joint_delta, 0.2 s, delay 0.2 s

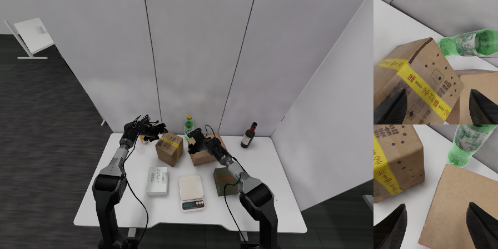R joints 32 120 -106 -2 45 -6, 479 -12 193, 52 34 -78, 61 -79 6, 59. L joints -4 114 -111 -27 58 -21, 519 179 230, 45 -45 -77, 28 -75 60, 61. Camera -42 19 956, 66 2 -75, 4 -100 1

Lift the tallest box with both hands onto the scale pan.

R557515494430456406501 L568531500391512428499
